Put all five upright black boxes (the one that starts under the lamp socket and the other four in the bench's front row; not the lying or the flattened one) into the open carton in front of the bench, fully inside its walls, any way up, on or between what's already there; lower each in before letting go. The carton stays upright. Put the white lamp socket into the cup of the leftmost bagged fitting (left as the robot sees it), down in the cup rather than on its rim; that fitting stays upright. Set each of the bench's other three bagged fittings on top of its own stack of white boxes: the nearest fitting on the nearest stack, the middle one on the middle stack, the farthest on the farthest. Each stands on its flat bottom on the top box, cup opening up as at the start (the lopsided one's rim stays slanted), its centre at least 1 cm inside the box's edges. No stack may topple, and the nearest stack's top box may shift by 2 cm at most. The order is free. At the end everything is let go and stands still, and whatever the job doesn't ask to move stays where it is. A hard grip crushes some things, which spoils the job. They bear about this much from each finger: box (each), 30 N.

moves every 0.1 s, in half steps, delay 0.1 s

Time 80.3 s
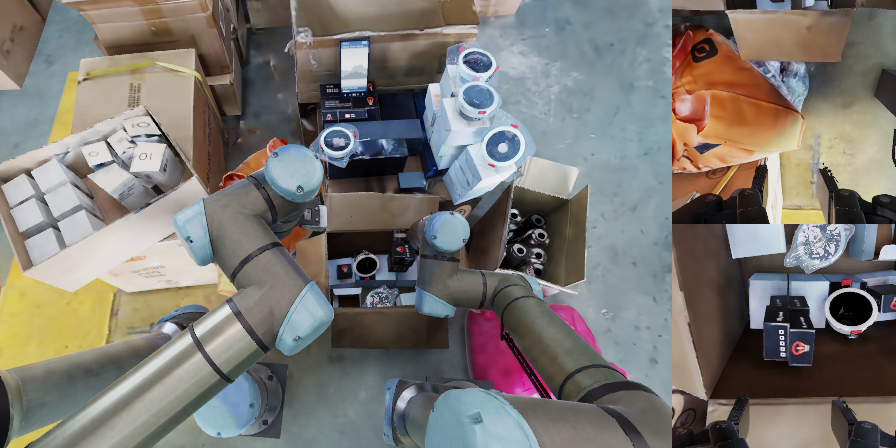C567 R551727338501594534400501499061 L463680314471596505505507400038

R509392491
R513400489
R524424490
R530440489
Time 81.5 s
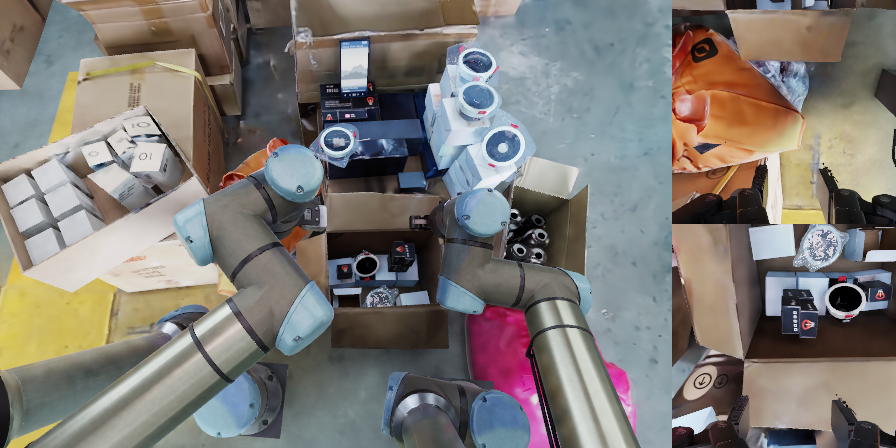C567 R556703335501594534400501499061 L463680314471596505505507400038

hold
hold
hold
hold
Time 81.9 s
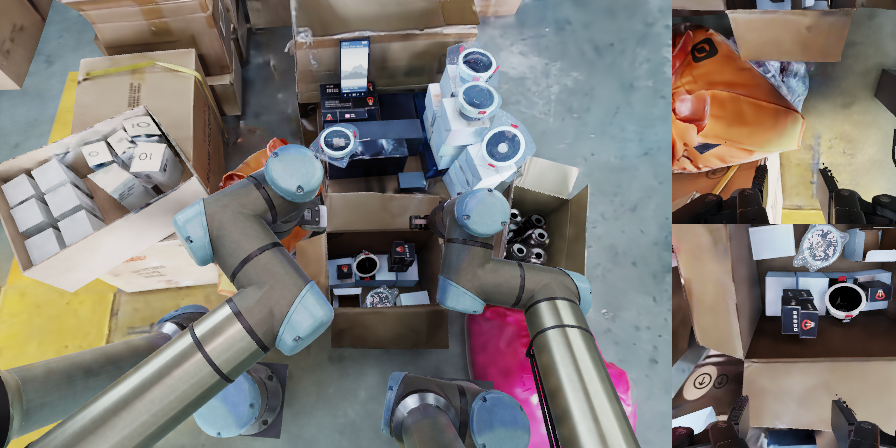C567 R556703335501594534400501499061 L463680314471596505505507400038

hold
hold
hold
hold
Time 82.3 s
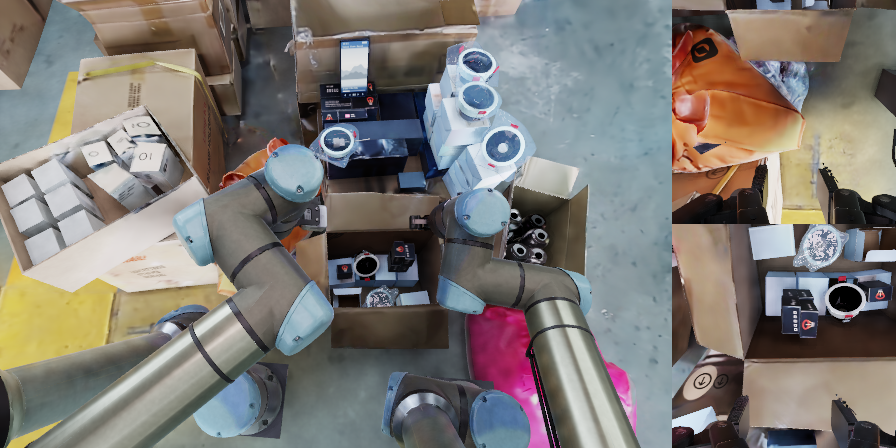C567 R556703335501594534400501499061 L463680314471596505505507400038

done
